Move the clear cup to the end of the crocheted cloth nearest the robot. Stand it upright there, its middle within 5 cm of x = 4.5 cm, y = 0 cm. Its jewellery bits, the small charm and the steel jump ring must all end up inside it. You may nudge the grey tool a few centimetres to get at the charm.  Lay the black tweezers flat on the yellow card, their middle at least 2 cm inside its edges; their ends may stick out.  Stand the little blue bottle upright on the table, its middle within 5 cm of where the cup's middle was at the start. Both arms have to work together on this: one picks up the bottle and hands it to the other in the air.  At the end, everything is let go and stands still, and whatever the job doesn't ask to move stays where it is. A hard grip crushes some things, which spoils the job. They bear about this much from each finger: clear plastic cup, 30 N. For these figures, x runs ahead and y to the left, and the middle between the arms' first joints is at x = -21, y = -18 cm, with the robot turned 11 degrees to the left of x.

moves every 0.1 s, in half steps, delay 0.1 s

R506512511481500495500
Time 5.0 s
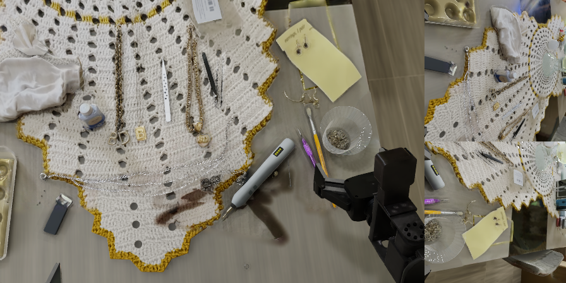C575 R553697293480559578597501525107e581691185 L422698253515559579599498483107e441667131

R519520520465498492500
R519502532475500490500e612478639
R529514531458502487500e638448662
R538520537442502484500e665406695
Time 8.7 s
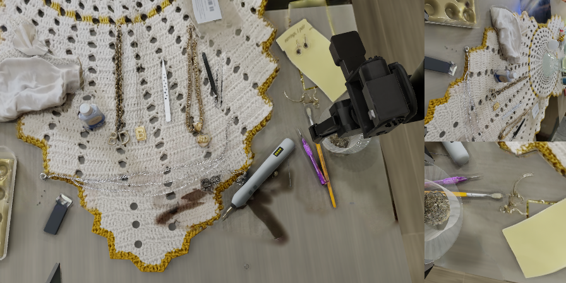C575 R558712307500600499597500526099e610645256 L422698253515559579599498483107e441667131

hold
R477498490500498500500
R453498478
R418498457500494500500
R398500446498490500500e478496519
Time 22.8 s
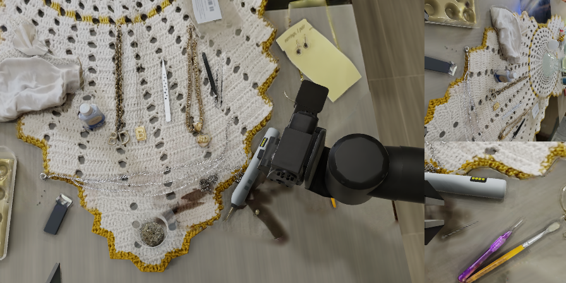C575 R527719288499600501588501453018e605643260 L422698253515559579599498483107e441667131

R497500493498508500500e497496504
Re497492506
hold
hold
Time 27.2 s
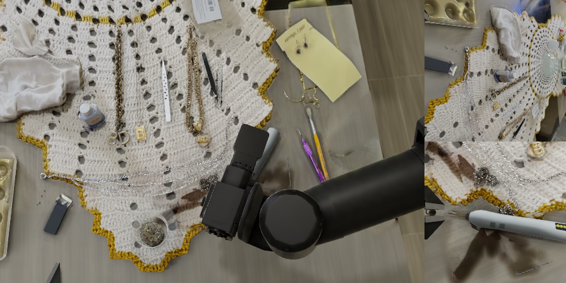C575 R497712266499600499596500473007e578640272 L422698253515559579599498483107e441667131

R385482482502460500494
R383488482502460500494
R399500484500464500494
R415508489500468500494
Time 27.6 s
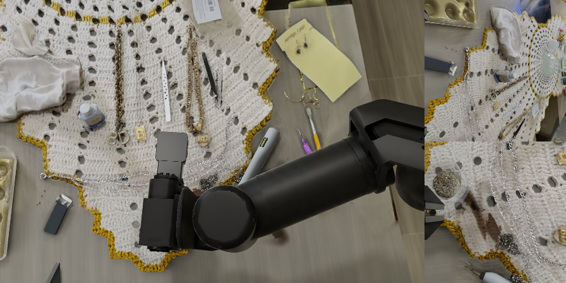C575 R475710262500600499600500502007e560639275 L422698253515559579599498483107e441667131

R448524495500482500494
R474538499
R494546501e492536488
R498544498e498538487
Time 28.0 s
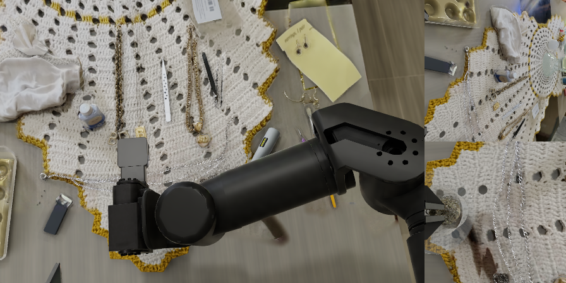C575 R468716262499600500600501510007e551641273 L422698253515559579599498483107e441667131

R501528494498502500514
R500510498500500500512
R498502500502500500509
hold
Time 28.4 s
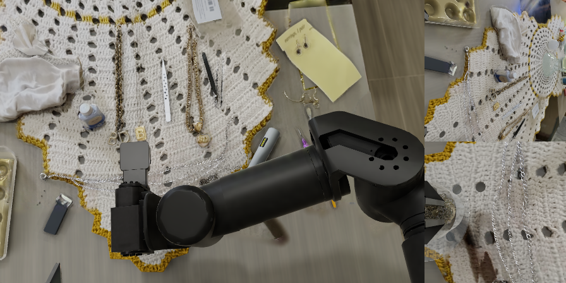C575 R468719261500600500600500509018e551644272 L422698253515559579599498483107e441667131

hold
hold
hold
R500472500
R502444500
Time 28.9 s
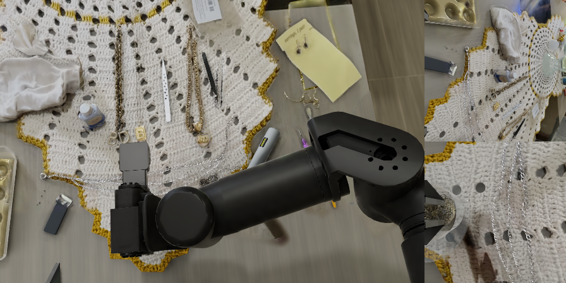C575 R468718261500600500600500509018e552643273 L422698253515559579599498483107e441667131

R512436549508498503500
R527448592515496505500
R539472623524496504500
R542488631526494504500
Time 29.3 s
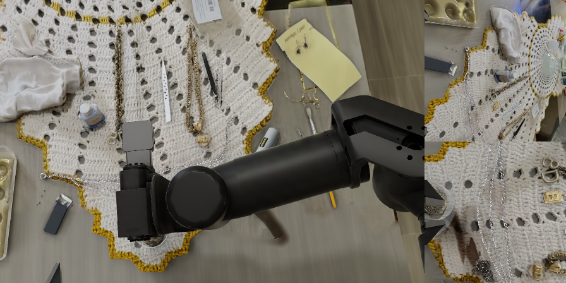C575 R472709275497600509599502513018e558637275 L422698253515559579599498483107e441667131

R548502630524494502506
R548504632524494502506
R548508630524494504505
R548510630522496504500
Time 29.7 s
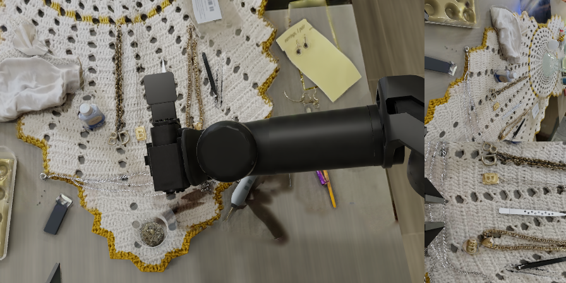C575 R481710301493596525598502519023e566632276 L422698253515559579599498483107e441667131

R551514629522496502500e527508497
R549514628524494502500e521516496
R546518622520496503500
R546514620520496503500
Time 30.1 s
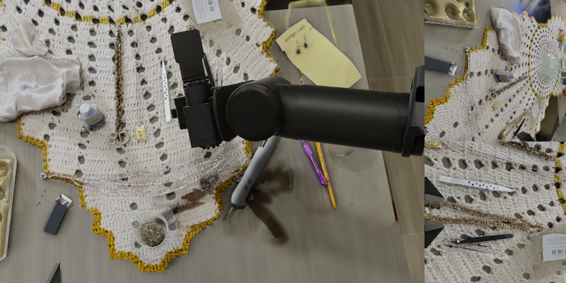C575 R490713326489591540597502524024e570633276 L422698253515559579599498483107e441667131

R538510596518498501500
R530506570512498500500e500512498
R512504535506498501500e500512498
R504502511
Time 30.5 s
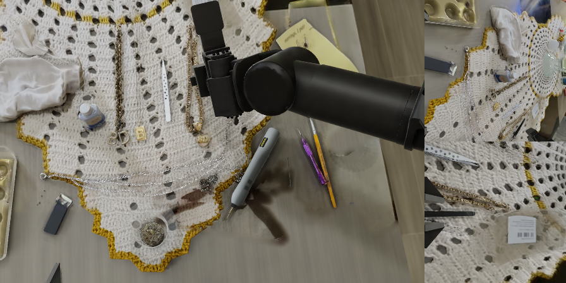C575 R496715341487587548596500526024e570633276 L422698253515559579599498483107e441667131

hold
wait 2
R497520508500498500500
R495542515500496500500
R498552512
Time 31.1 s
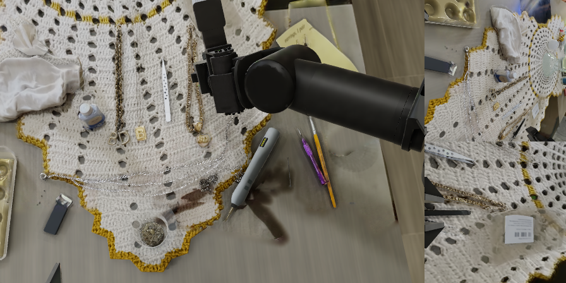C575 R495718342485587548596501528024e568635275 L422698253515559579599498483107e441667131

R501548508498496498500
R500532502
R502520500e497520495
R500508500500500500477e501516496
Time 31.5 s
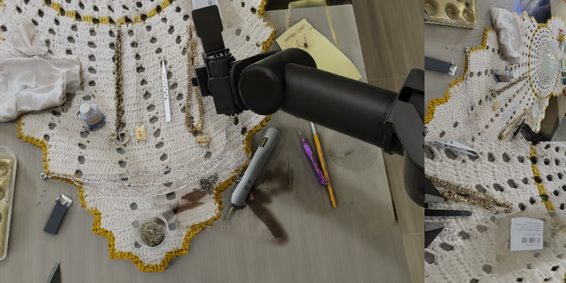C575 R495725344485587548595500530024e565639275 L422698253515559579599498483107e441667131

R498504498500502502477
R502500500500502500486
R502498500500500500494
R500498500500500500494
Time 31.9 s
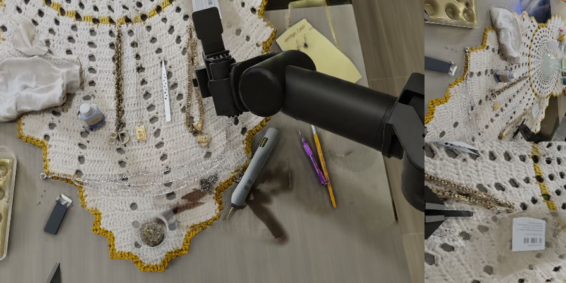C575 R495726343485587547596500529007e565640274 L422698253515559579599498483107e441667131

R500500500500500500494
R504480501
R508462503
R509450508
R509452506
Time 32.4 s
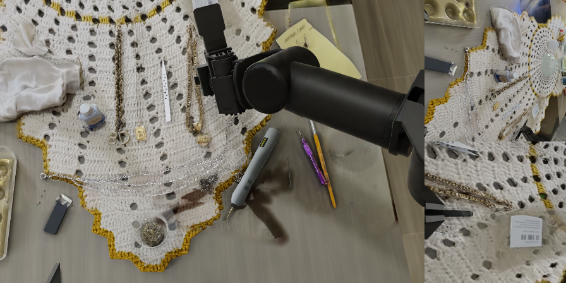C575 R496720344485587547596500529007e567638275 L422698253515559579599498483107e441667131

R506472503
R502488502
hold
hold
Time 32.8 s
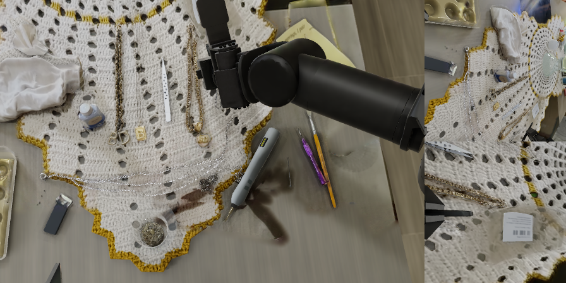C575 R497717344485587547596500529007e571635275 L422698253515559579599498483107e441668132

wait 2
R528498505 L505504515500494500500
R556498508 L511508530502488500500
R597498517500496498494 L525508557506482501493e484536536
R619500517500494498494 L532514573506476501493e483548550
R634500521502496498494e592496475 L543516581504476499489
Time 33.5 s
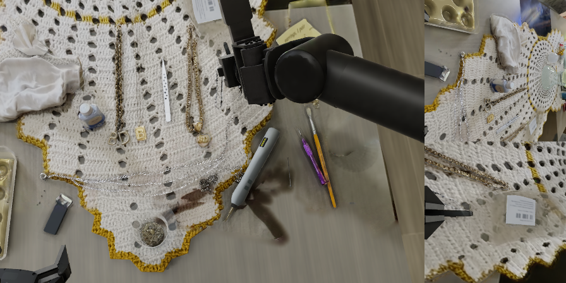C575 R513717346484587547595500532007e581634273 L424701262501558581600500499101e441674138

R633500519e586500472 L546516587506474499493
R627502516498498502494 L543514593508472499491e521568589
R627502516498496500494 L547518591507472497493e523558591
R623506517 L545520589504474499490
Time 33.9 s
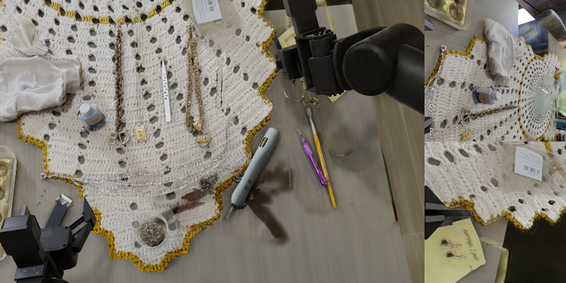C575 R539717350482587546594501535007e596632269 L430705279482556581598501521090e445686154

R617514518500498498494 L547518591506472499493
R572534508e521520483 L545518591506472499491
R534548504e504534490 L547520589506472499494e533526591
R503546494 L540518584506474499492e503520588
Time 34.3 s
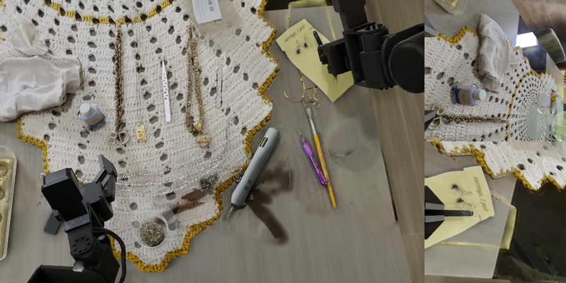C575 R555722352482587546593500536007e602633265 L437710296464552577590501543080e454694172

R501530496 L537518578504478501494
R498512502502500502520 L526512559502482500494
R498506500502500500520 L525506545502488500500e495504552
R500504500500500500516 L512502522e489502527
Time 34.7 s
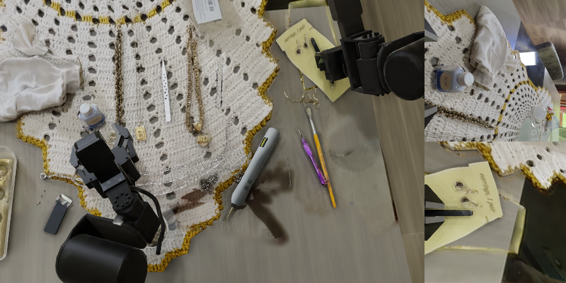C575 R555725352482587546593500536022e601636265 L442712307453551572583500555073e454696184

R500502500500500500505 L507500509
hold
hold
hold
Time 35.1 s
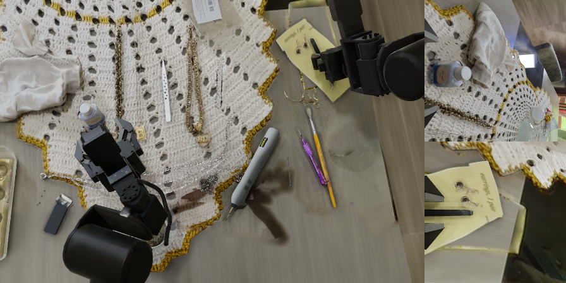C575 R555726352482587546593500536026e602635265 L443712309452550572584500555072e453696188

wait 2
R500476498 L492514513
R503452496 L483526526
R486420485502492502500 L476534530e461500526
R470404472504484503500 L474532532e450498530
R443416454507472505507 L476526530
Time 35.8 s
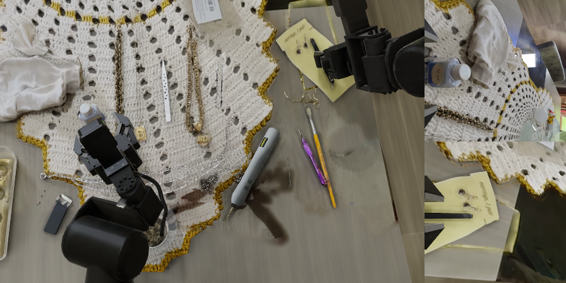C575 R552713348479587546591500541026e606631263 L439719314453551572583500555072e449696191

R423434440509464508507 L485518526
R415448428507460507508e526496480 L488514522500500500494
R415446430507460507500e519498483 L484514522500500500494e457494523
R415448428507462509505 L487508514500500500484e448492519
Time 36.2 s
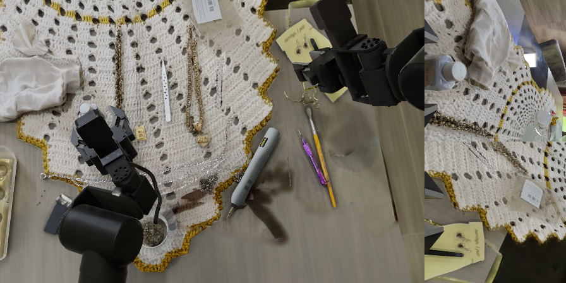C575 R536701336463582543577501564035e612627259 L436722319453551572583499555067e444696195

R417452427507462507500 L493500507502502502484
R421450431509462506505 L504498501502502500484
R420448433509462506500 L502502498500500500484
R440460449505472505500 L502502498498500500484e468492509
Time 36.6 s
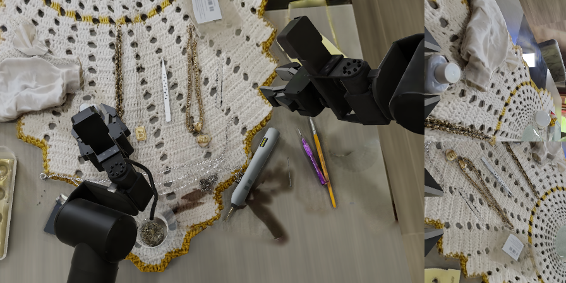C575 R520692321449578535557501582041e613625258 L435722320453550573584500555046e438695197

R458470464504480503500 L500502498500500500484e462492510
R481486482502490500500 L500480502500502502484
R493494495e500508500 L502458500498500500492
Re500508498 L500444502502498498492
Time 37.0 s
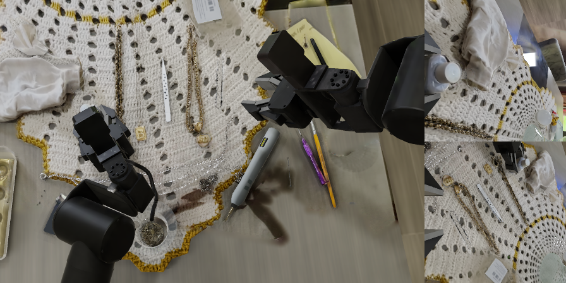C575 R515688317445577532550499587041e613624259 L436719319453551572584501554046e435694198

L497444504504498499492
L498468502e471490513
L498484502e472492511
L498494500
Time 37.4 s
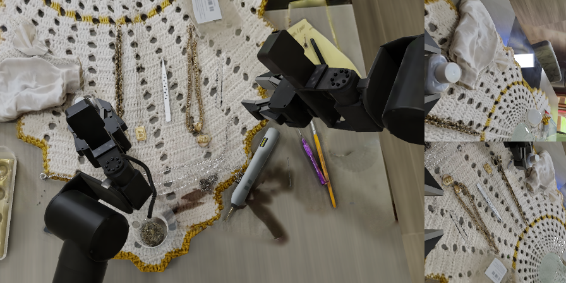C575 R515688317445577532550500587041e613625259 L435712320453550573584500555046e433693200

hold
hold
hold
hold
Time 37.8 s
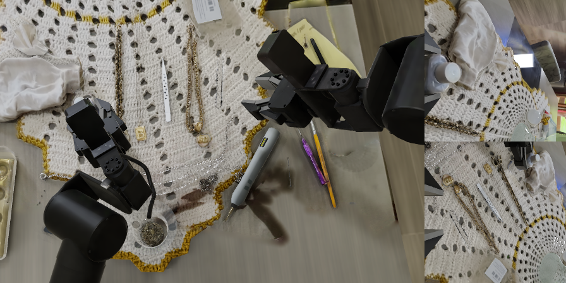C575 R515688317445577532550500587041e613625259 L435712319453550572584500555046e432693200

hold
hold
hold
L526494503500518500490
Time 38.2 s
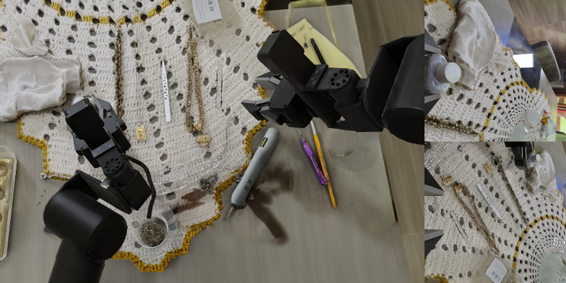C575 R515688317445577532550500587041e613625259 L435712319453550572584500555046e430692200

L552488503500534500490
L575486501500550500490
L589486501500558500490
L591486500500560502490
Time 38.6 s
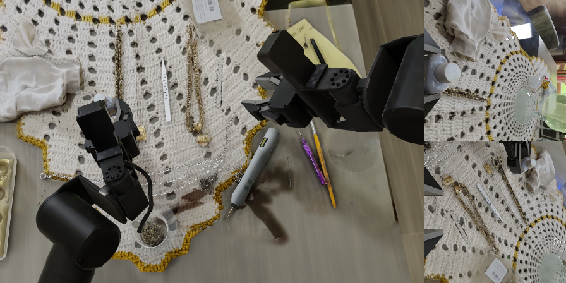C575 R515688317445577532550500587041e613625259 L450710320479550584597499525046e423690200

L595486502500562502490
L597490503500562502490
L599492503500560502490
L599494501502560502490e481478539
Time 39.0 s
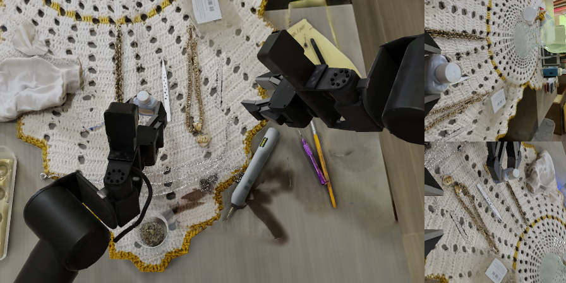C575 R515688317445577532550500587041e613625259 L471708320518551584598499480046e414684205

L597498503502562502490e488478547
L595502500500560502490
L593500504500560502490
L595500504500560500490
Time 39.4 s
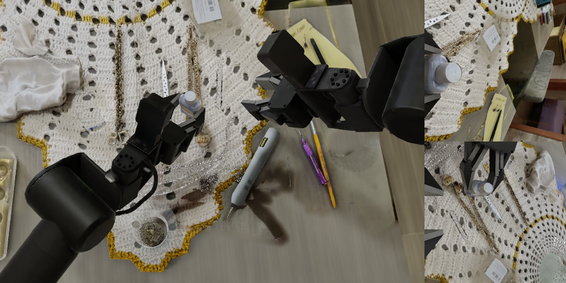C575 R515688317445577532550500587041e613625259 L492707319553550568579499439046e412679216

L592500506502560502490
L579500504502548502490
L560500504502536502490
L532502504500520500490
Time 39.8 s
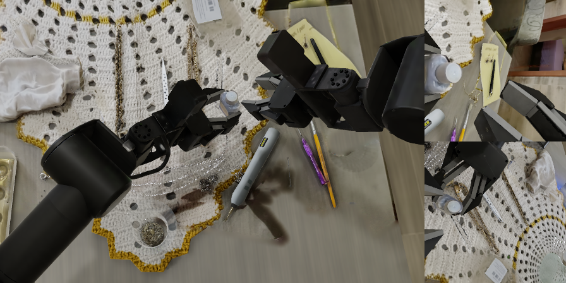C575 R515688317445577532550500587041e613625259 L508707319574550545552500415046e414675227

L510500504
hold
hold
hold
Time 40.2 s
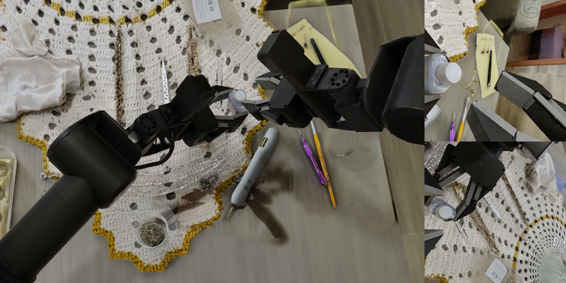C575 R515688317445577532550500587041e612626260 L509707320575550543550500414046e416674229

R486518508
R473536516
R473540514
R480536513
R482528511
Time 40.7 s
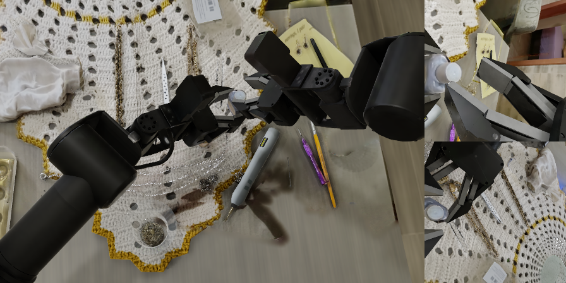C575 R510694320445577532550500587041e608628262 L509707320575550543550500414046e416674229

R484524507
R491514505500500500492
R497506504500500500492
R500502502502500500484
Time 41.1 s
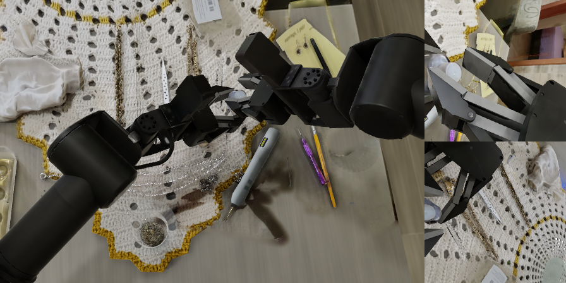C575 R508697321445577532550500587035e606630264 L509707320575550543550500414046e416674229

R500502500502500500484
R500502498500500500484
R502502500500500500485
R500502500500500500486
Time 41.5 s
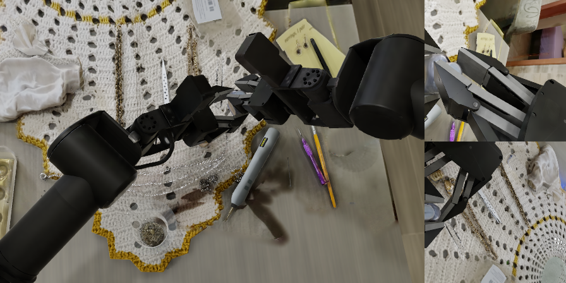C575 R508697321445577532550500587023e606630264 L509707320575550543550500413046e416674229

R500502500500500500492
R500502500500500500492
R500500500500500500492
hold
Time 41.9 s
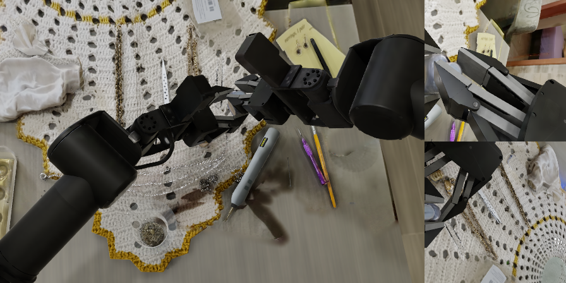C575 R508697321445577532550500587023e606630264 L509707320575550543550500414046e416674229

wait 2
L500500500500500500525
L500500500500500500525
L500500500500500500519
L500500500500500500505
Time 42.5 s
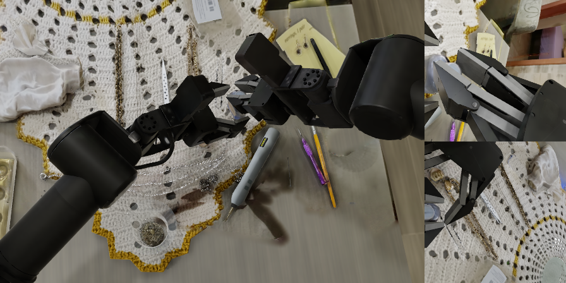C575 R508698321445577532550500587023e606630264 L509707320575550543550500413069e415674229

hold
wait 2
L481488491
L463476479
R525502496500506500490 L431466466
